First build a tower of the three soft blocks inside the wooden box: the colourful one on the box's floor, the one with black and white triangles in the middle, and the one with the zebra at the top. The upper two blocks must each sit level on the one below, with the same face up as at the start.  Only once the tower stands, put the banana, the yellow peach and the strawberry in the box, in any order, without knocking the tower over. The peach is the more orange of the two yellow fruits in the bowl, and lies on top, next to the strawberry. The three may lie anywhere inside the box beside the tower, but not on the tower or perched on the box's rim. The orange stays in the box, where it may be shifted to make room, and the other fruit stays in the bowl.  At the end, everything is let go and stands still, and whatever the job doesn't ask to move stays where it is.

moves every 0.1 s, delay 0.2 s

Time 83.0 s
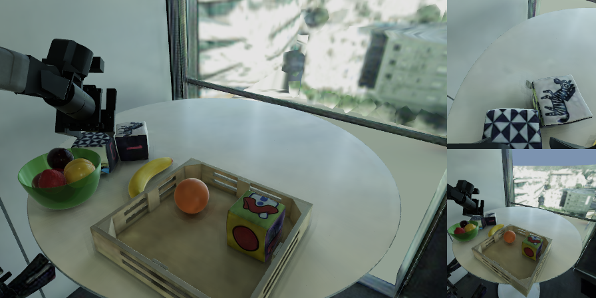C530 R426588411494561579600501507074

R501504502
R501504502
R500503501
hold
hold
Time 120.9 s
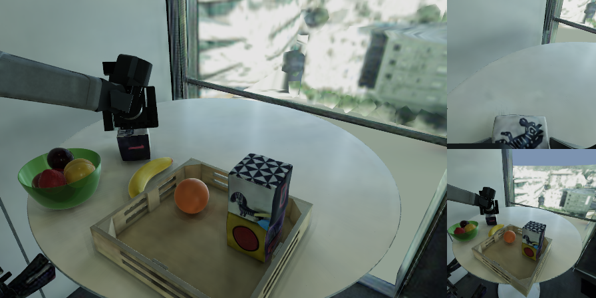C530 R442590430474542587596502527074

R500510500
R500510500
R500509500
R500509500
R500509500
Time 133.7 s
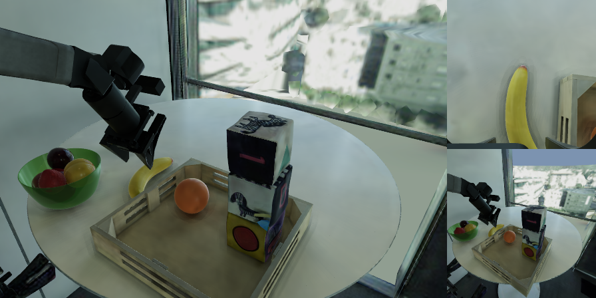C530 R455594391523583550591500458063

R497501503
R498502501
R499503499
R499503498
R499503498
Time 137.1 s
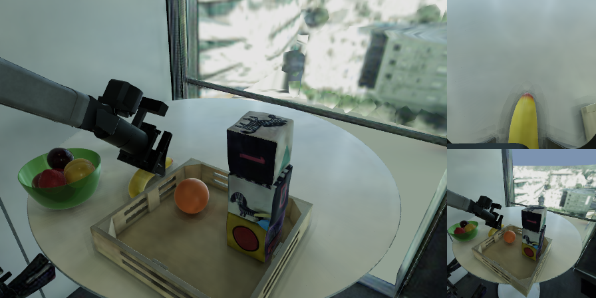C530 R459610406536570562586500449063

R501496501
R500497501
hold
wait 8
R500499500500500500460
R500499500500500500460
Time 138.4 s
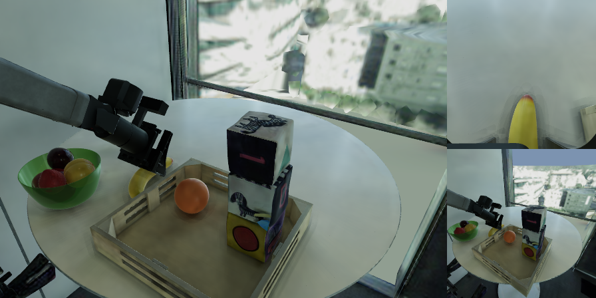C530 R459609407537569562586500449063

R500499500500500500466
R500498500500500500485
R500499500500500500487
R500499500500500500487
R500499500500500500487
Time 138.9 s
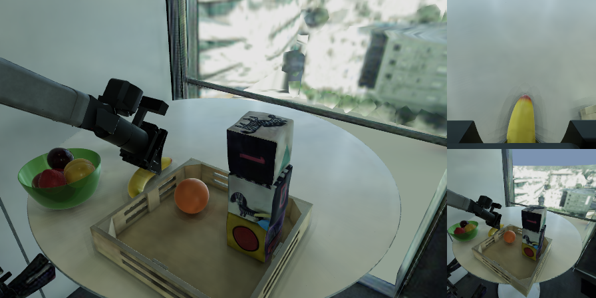C530 R459609406537569562586500449030

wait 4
R501478501502500499490
R501458502504500499490
R501432502505499498490
R501408502507499497490
R504392488509495496490
R506389472508491495490
R512430445503484496490
R519471428498478497490
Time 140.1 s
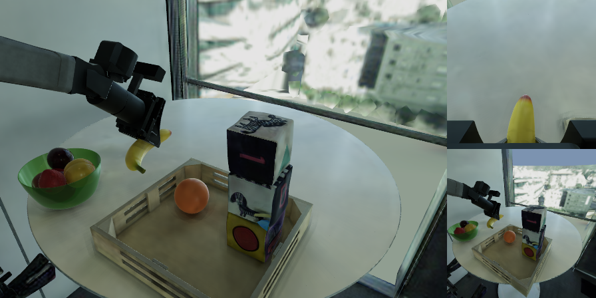C530 R460581406537563568587501452030

R521518418492474500490
R519546418488470503490
R512562429489469504490
R506564437492468504490
R499560460497473501490
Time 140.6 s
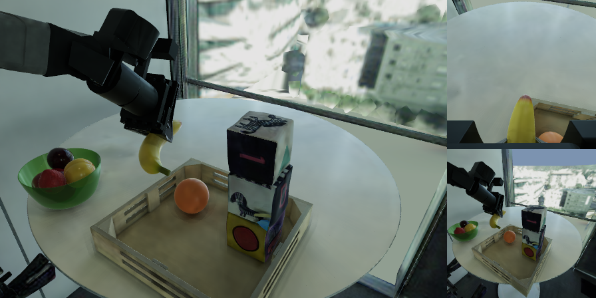C530 R475578376523566572596499471030

R496557479501479499490
R492556493502485500490
R490551500502489501490
R493539501501493501490
R494529500501495500490
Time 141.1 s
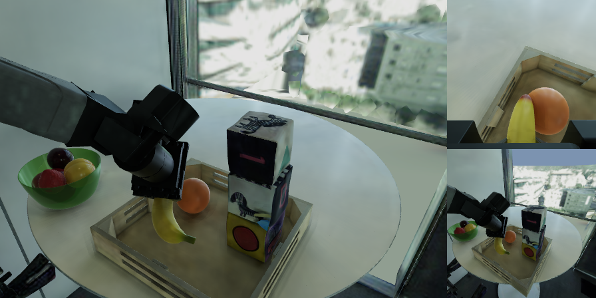C530 R475599363505569572600502491030

R496518501501497500490
R496512500501497500490
R496510500
R495510500
R494510499
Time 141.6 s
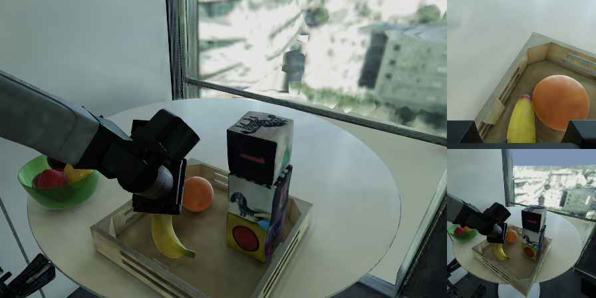C530 R475603363504569572600501493030

R494511499
R495510499
R496508499
R498504499
R499500500
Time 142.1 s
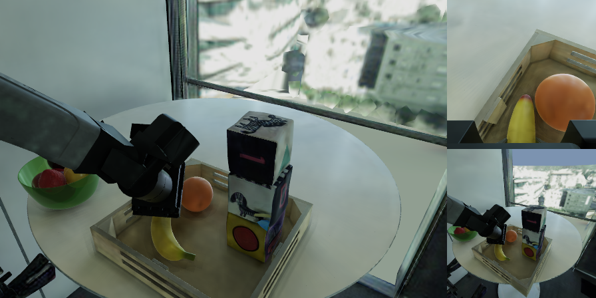C530 R473606363502569572600503495030

hold
R500498500
hold
hold
hold
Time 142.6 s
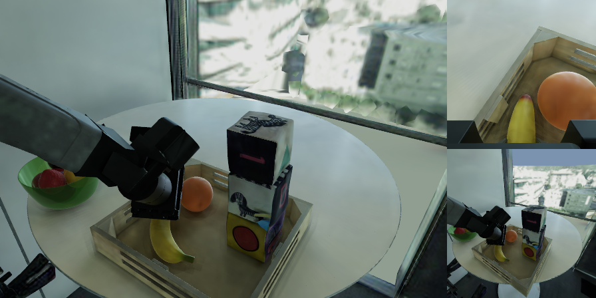C530 R473606363502569572600503495029

hold
R500498500
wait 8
R501498500501500500528
R501498500501500500528
R500499500500500500523
hold
hold
hold
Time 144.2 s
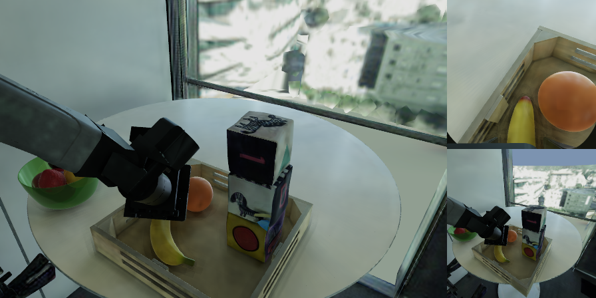C530 R473606363501569573600503495057

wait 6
R502476501502500498500
R503454502504500495500
R500432502504500495500
R498418502504500495500
R478424500498500497500
R456439495492500500500
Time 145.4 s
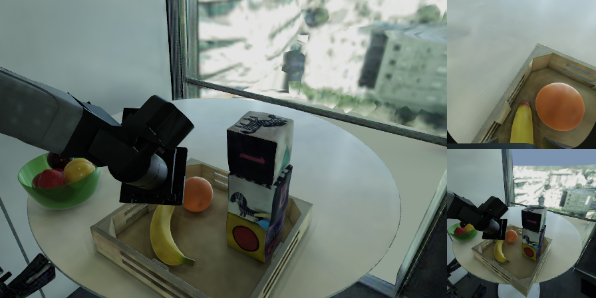C530 R474589364505565576600497495057

R431471491484500505500
R419494490479500509500
R418508487475501510500
R422514484473503509500
R431517482474505507500
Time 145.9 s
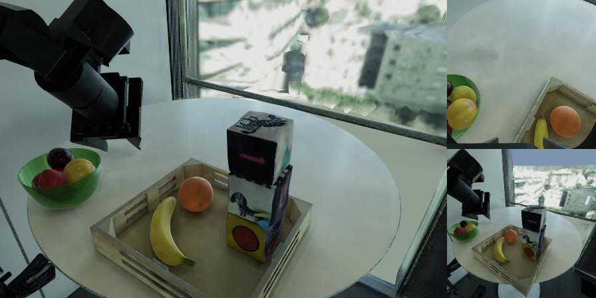C530 R451569365503571571600494502057

R439515483477505505500
R455516486483506502500
R466519489487506501500
R477522490489506501500
R483526490489505501500
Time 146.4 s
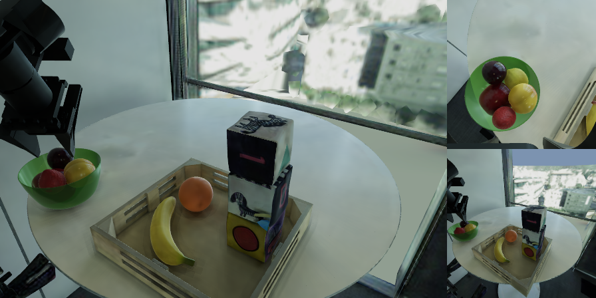C530 R426572362498585553600500504057

R491520493492505501500
R496515494494504501500
R499511497495503500500
R500510498496502500500
R500509498496501500500
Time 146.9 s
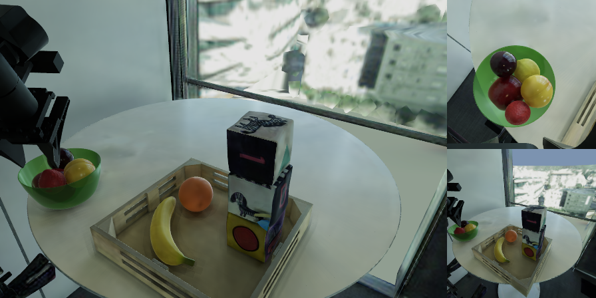C530 R422576360499588548600501501057

R499509498496501500500
R499509498496501501500
R499509498496501501500
R499508498497500501500
R499504498
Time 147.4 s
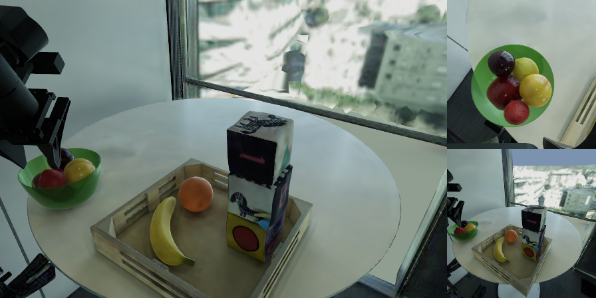C530 R422577360500589546600501499057

hold
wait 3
R498504508501500499500
R497509517503500499500
R497518522
R500525525503501499500
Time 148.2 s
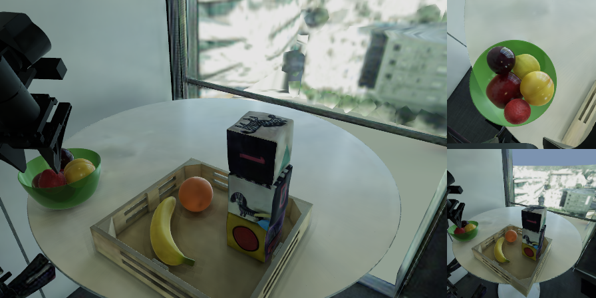C530 R421579360499590544600501500057

R503524521
R504520519503501499500
R503513516503501499500
R503509514503501499500
R502505512503500500500
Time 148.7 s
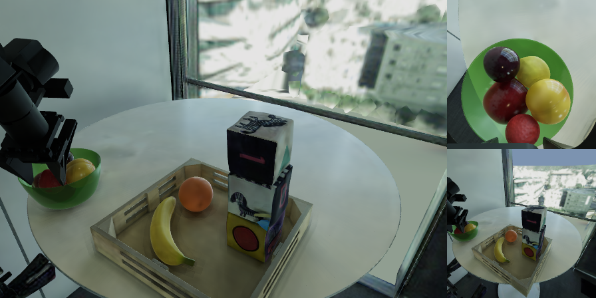C530 R420589364499591542600501500057

R500504510503500500500
R499503509
R499502509503500501500
R498502508503500501500
R498503508
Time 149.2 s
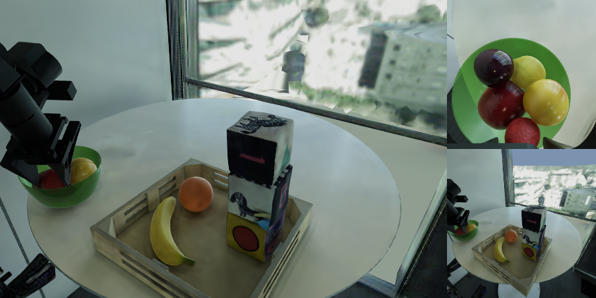C530 R421590365501591542600500499057

R498502507
R498502504
R498501502
hold
R502498498
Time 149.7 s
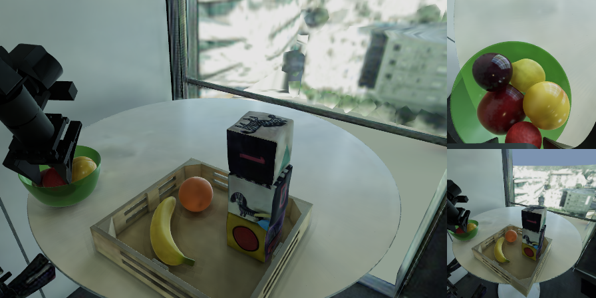C530 R420591367499589545600501500057

R502498498
R502498498
R502498498
R502498498
R502498498
R502498498
R501498498
R501498498
R500498499
R500498499
hold
R501498500
R501498500
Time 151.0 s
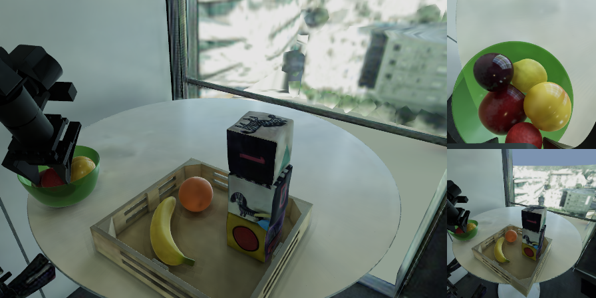C530 R420591367499590544600501500057

R501498501
R500498501
R500498501501499500471
R501498501501500500471
R501498501501500500484
R500498501501499500486
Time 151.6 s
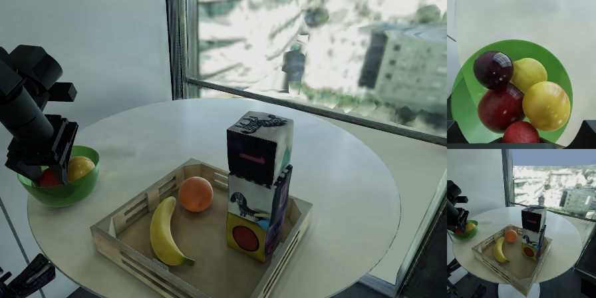C530 R420591367499590544600501500043

R500498501501499500486
R500499501500500500486
hold
hold
hold
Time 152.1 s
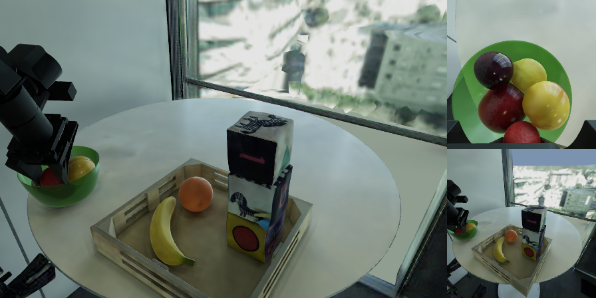C530 R420591367499590544600501500043

hold
R500482499503500499490
R500465497505500498490
R502446492507501498490
R504434489508502498490
R529448485510507496490
R552469481512511496490
R571499476510514496490
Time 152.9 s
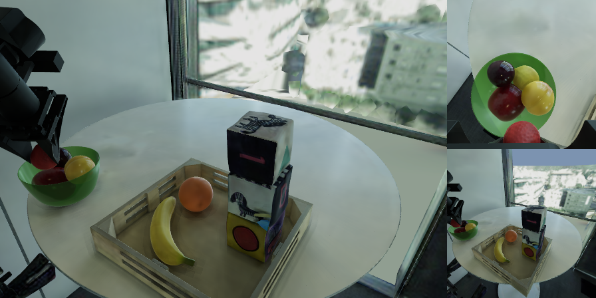C530 R421572366503584554600498498043

R577519476509513497490
R575527479509511497490
R574525483512509496490
R576517486514509494490
R577515487515509494490
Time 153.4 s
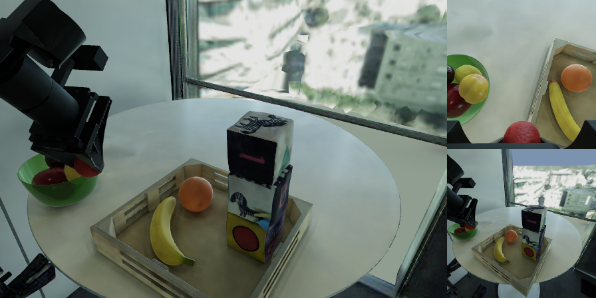C530 R452574352520578559596496472043

R573514488515508494490
R568514487514508495490
R561513489513507495490
R557512490513506495490
R553513492512505495490
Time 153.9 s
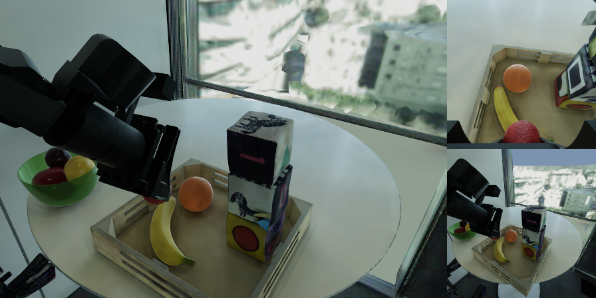C530 R480578342536567565589497454043

R551514493512505494490
R545520496511504495490
R539526498510504495490
R527534500507502497490
R517543501505501498490
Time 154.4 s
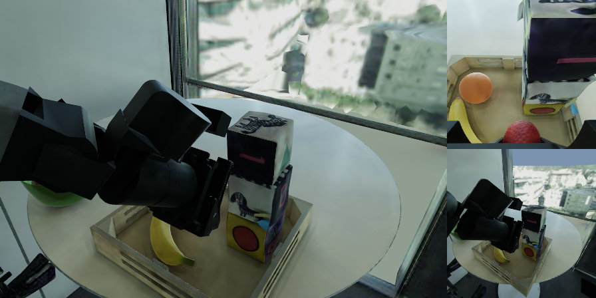C530 R498584337545558568584498446043

R508547501504500500490
R503548501503500501490
R501540500502500502490
R500532499502500502490
R501520500
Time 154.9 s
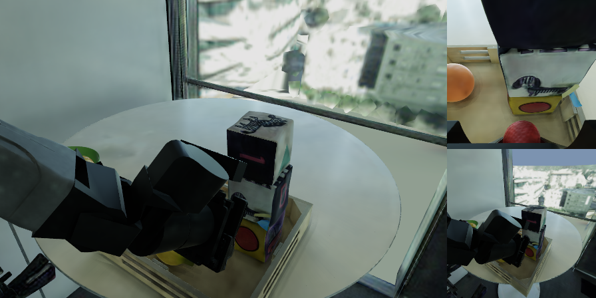C530 R501600336545557568583500445043

R501514500
R500512500
R499512499
R498513499
R498513498
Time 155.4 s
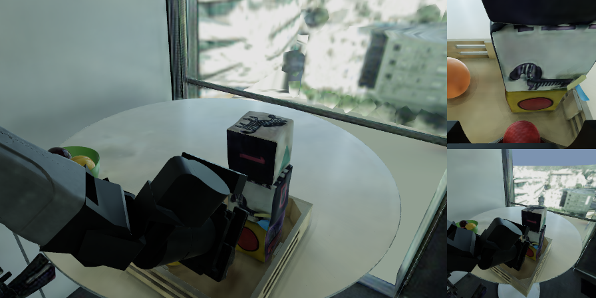C530 R502601337546556569583500445043

R498509499
R499503500
R501498501
R501498501
hold
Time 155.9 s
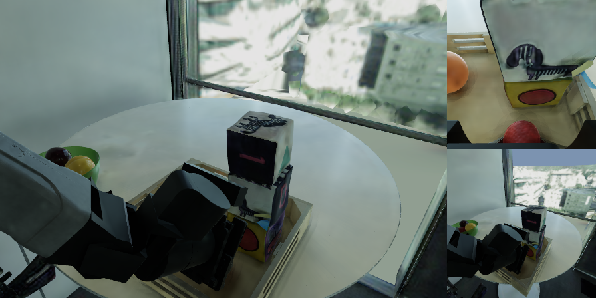C530 R501605336545556569583502445043

hold
R500499500499500500515
R500499500499500500515
R500499500499500500513
hold
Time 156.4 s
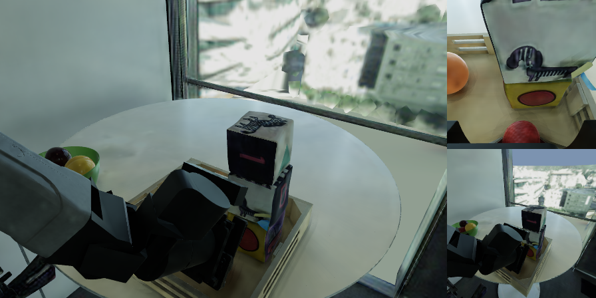C530 R501605336545556569583502445060

hold
hold
hold
hold
hold
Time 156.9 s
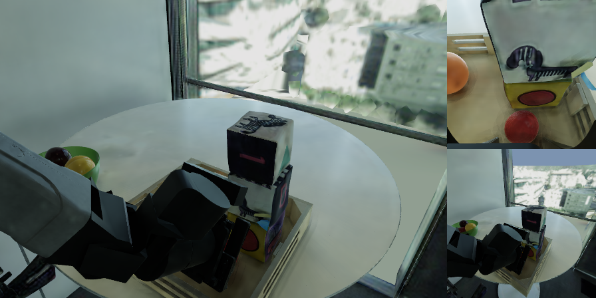C530 R501605336545557569583502445055

R501498500
R502498500
R502497501
R502497501
R502497501
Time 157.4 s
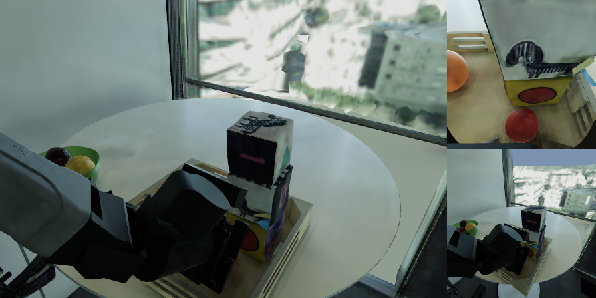C530 R501605336544557569583503444055

R501498500
hold
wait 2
R501476501502500497519
R503453501503500494519
R502440501503499494509
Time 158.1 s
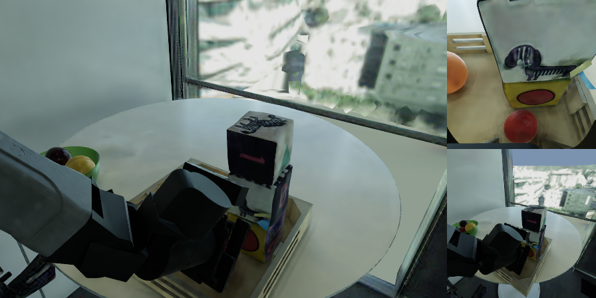C530 R501605336545557569583502444065

R502433502503499494500
R493440504501497496500
R481454505498496499500
R464471508495493502500
R454481514493490503500
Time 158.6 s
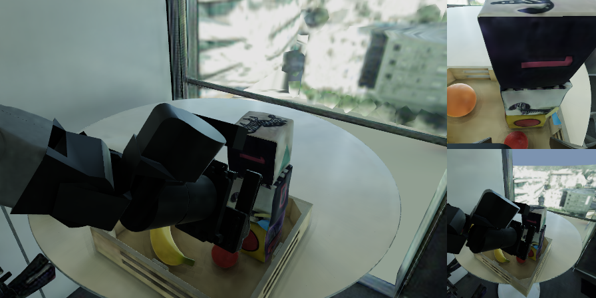C530 R503580337550550571583495445074

R446492518491488502500
R445499519490487502500
R443508518488486501500
R440517517485485502500
R440525517482481503500
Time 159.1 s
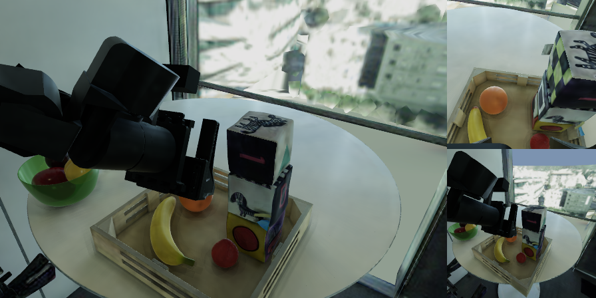C530 R486571346540554574591489459074

R442529517479479503500
R448522514479477501500
R455512514480476498500
R464504515481476496500
R468505514481475495500
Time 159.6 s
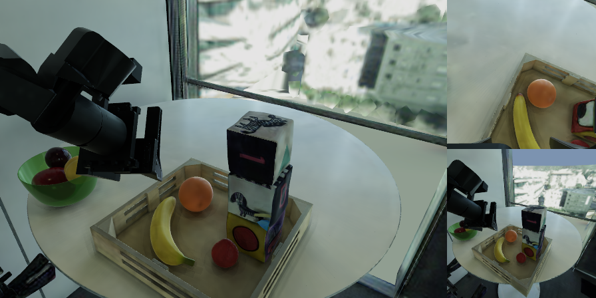C530 R464575354519569569598484490074

R469509512480475496500
R470512509479474496500
R471512508479474496500
R473511507479474496500
R473510507479474496500
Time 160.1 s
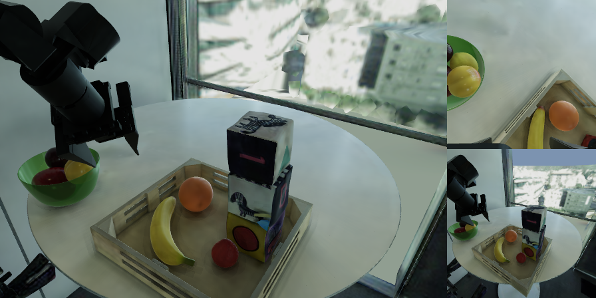C530 R454572363504581559594476526074

R474509507479474496500
R473510507479474496500
R472512507479473496500
R471515507478473496500
R470517508478473495500
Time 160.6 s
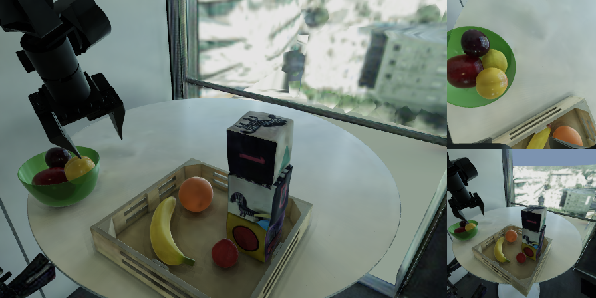C530 R445571370494591542577477560074

R470520507480476496500
R471522505481479496500
R477521501485485498500
R484519500488489498500
R492515498492494499500
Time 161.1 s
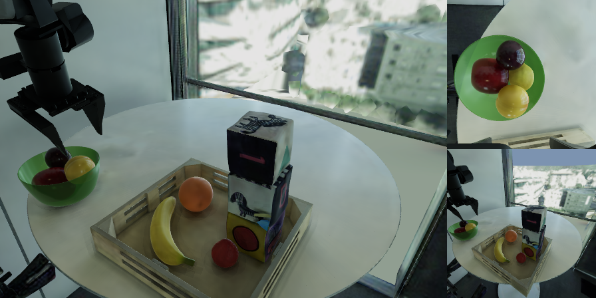C530 R433574377490597521554487584074

R498511498495497499500
R499509499497499500500
R499508500
R499508500
R499508500
